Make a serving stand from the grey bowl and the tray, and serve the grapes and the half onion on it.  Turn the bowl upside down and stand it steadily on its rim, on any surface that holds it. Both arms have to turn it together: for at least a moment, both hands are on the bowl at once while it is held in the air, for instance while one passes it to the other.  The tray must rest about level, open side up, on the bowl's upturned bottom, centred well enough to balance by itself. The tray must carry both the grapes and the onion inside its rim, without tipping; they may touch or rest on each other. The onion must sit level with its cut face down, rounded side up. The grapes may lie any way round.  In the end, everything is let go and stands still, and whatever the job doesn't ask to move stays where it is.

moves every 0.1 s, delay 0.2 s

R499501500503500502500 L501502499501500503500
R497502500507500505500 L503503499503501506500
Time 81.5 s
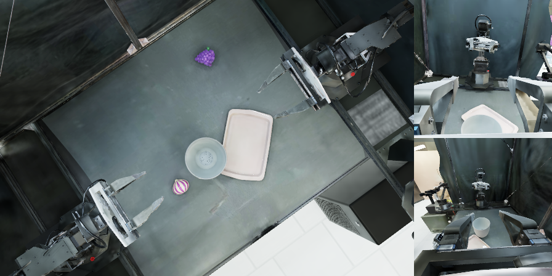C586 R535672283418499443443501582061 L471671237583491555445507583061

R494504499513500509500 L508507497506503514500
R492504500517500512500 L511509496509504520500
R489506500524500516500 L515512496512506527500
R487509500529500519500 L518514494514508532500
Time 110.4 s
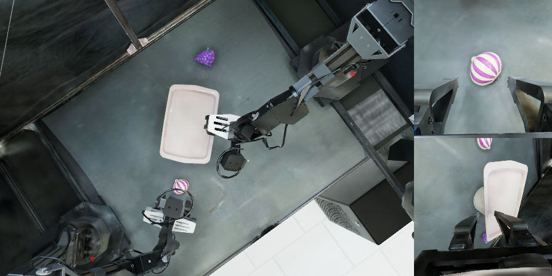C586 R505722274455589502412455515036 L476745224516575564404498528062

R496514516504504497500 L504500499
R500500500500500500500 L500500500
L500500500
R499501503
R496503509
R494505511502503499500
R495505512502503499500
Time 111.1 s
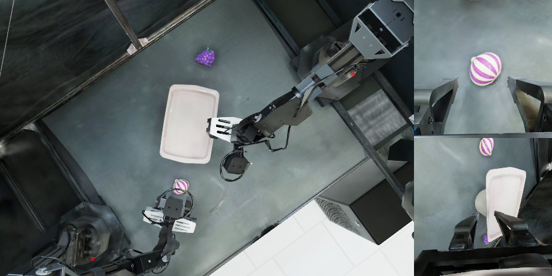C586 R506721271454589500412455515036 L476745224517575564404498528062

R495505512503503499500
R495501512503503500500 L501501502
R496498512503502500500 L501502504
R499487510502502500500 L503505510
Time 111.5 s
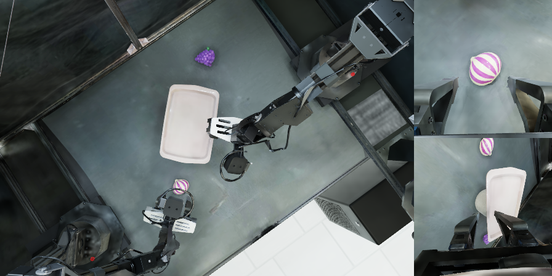C586 R506721272455589500412455515036 L476745224517576563404498528062

R501479509502502500500 L505508514
R502472524499504497500 L506512517
R503469540496506494500 L509514517
R500475564492511492507 L508513511
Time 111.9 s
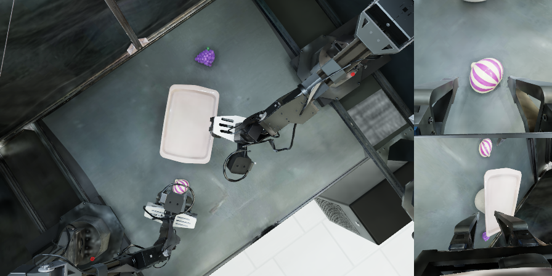C586 R509715272455589499412455514036 L477747227517576563404498528062

R496484579489514492507 L507511506
R498497584487515492508 L506508502
R501506582487515491505 L503507501
R503517577486516491506 L500508500499500501466
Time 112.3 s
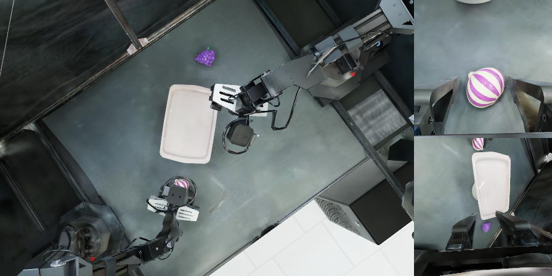C586 R509704289460591491410463524043 L479750231517575564404499528061

R504525574486517491500 L499507499498500501466
R504535572485518490506 L497508499499499502479
R505543572484518489500 L496508500499499502482
R506553570482519489506 L495508500499499502483
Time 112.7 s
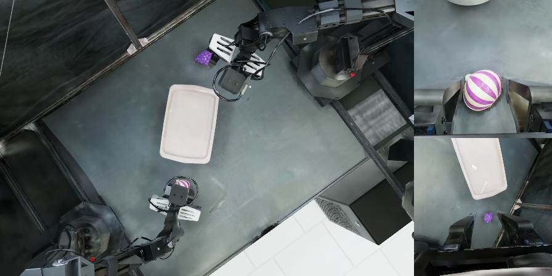C586 R509705313462591480413473541051 L480750231520575564404500529046

R507559569480520489500 L495508499499499503483
R506563560480519491505 L494504499499499503490
R505566551481518494500 L495499499
R504561531486513495500 L494487496500500503490
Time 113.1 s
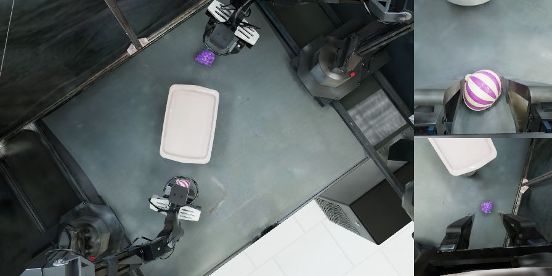C586 R508718336463588470421487560058 L480750231520575564404501529045

R503556516491509495500 L496474495
R504542505495505495500 L498456493500500497490
R506533502496504495500 L501444491499501493490
R508524501496503495500 L503437491499503487490
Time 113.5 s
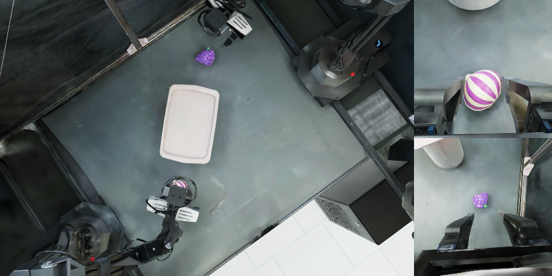C586 R506734346459584464429495570060 L478745231517575564404498528045

R510519502497502494500 L503434491500504483490
R511516502497501495500 L503433502501502484490
R511515502497501495500 L502435512502499487490
R511515502497502495500 L507453540501491497490
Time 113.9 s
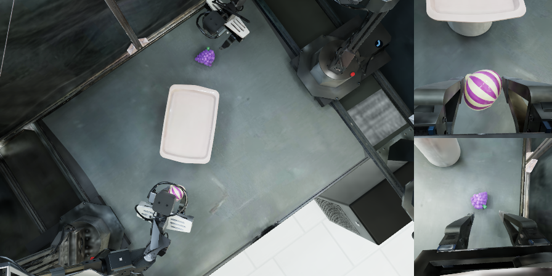C586 R505737346459584464430496571060 L478723229530572563406513531045

R511515503497502495500 L510472561500484506490
R511515502496502494500 L511489575498482511490
R511515502496502494500 L513495577497484512490
R511514503497502495500 L513500574496487510490
